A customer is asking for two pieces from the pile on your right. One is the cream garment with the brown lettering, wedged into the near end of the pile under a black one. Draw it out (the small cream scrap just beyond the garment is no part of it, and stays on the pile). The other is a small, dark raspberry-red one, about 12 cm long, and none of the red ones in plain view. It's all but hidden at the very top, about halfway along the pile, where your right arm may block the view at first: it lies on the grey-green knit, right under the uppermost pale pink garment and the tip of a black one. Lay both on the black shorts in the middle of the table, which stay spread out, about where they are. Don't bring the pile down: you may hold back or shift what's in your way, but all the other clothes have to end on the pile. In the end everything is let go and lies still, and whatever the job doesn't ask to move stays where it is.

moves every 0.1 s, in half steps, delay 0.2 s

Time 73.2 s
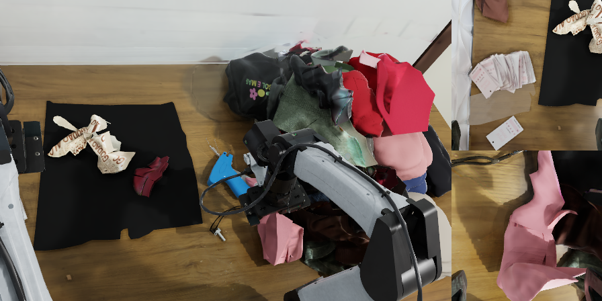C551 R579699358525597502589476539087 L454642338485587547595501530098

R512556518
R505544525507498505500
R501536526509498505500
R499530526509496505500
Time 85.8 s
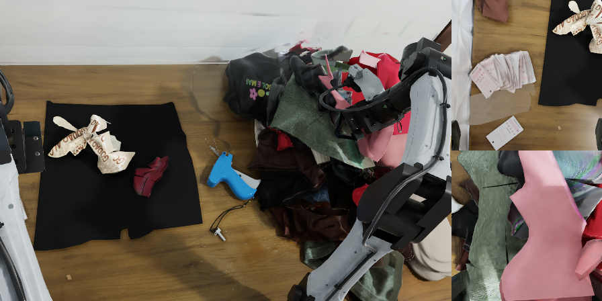C551 R613658399491596527584493554083 L454642338485587547595501530098

R504496502
R504498502
R504498502
R504498502
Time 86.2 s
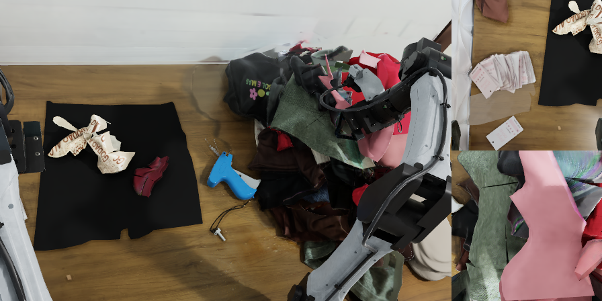C551 R613658398491596527584492554083 L454642338485587547595501530098

R504498502
R502498502
R502498502
R502498502
R502498502
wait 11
R492496499
R487490494
R485476494504500500500
R483464494510500501500
R482448498518500502500
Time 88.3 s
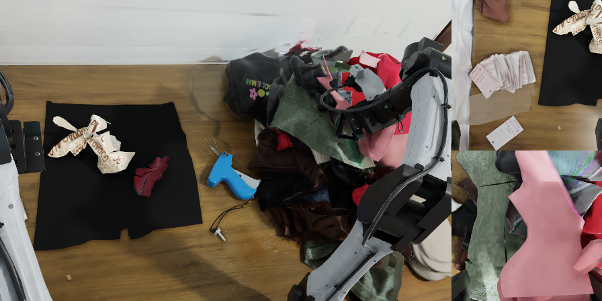C551 R613656398492596528584491554083 L454642338485587547595501530098

R482436500524500505500
R478432501530500505500
R475434503529502507500
R456448495525508511500
